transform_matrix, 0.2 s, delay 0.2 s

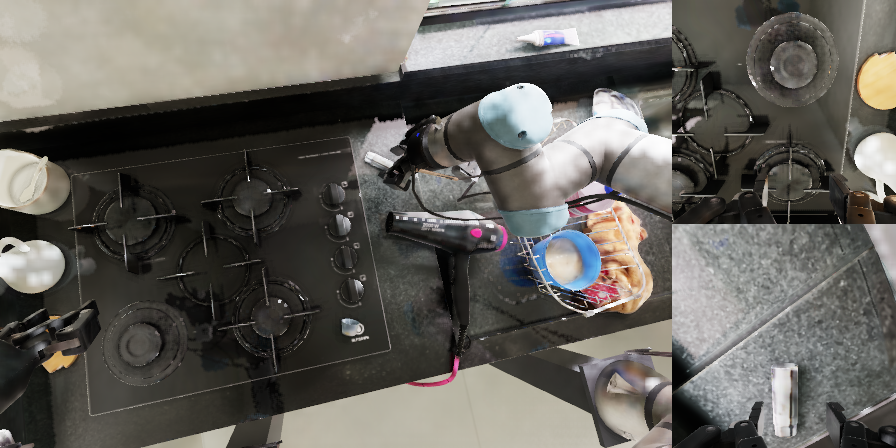R 566 2 37, 18 23 -96, -80 60 0, 55. L 384 525 204, 34 0 -94, 0 100 0, 54. Camera 377 215 671, 13 -12 -98, -19 -98 10
right matrix: -0.571 -0.802 0.175 0.566 -0.768 0.597 0.233 0.002 -0.291 -0.002 -0.957 0.037; gripper: 0.055
left matrix: -0.940 0.001 0.342 0.384 0.001 1.000 -0.002 0.525 -0.342 -0.001 -0.940 0.204; gripper: 0.054

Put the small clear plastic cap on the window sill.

right matrix: -0.849 -0.438 0.296 0.447 -0.419 0.899 0.130 0.054 -0.323 -0.013 -0.946 0.090
